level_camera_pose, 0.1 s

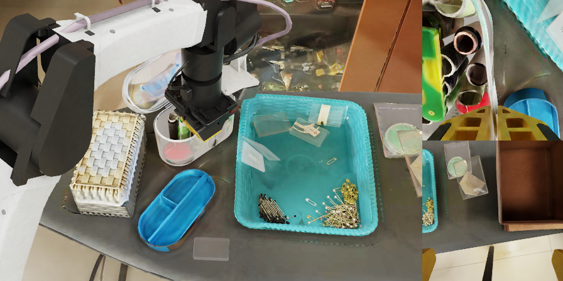R 418 405 327, 8 88 47, 98 1 -19, 94. L -18 637 515, -3 100 1, 65 2 -76, 2. Camera 709, 0 79 61, 100 0 0
R605601332508588547598501481094 L495659379497600501565502424002

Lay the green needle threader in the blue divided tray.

L493659383497600501565503424000
